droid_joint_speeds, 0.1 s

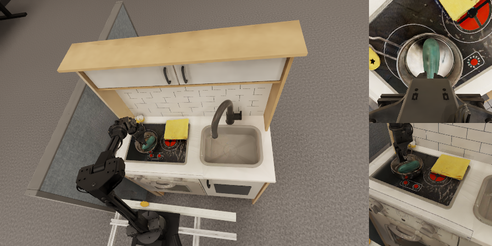R joints 21 15 17 0 57 56, 305 115 65, 0 0 -100, -59 -81 0, 10. Camera 10 -251 764, 47 24 -85, 15 -97 -19

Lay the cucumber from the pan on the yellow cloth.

[-0.04, 0.00, 0.01, 0.00, 0.00, -0.08, 0.16]
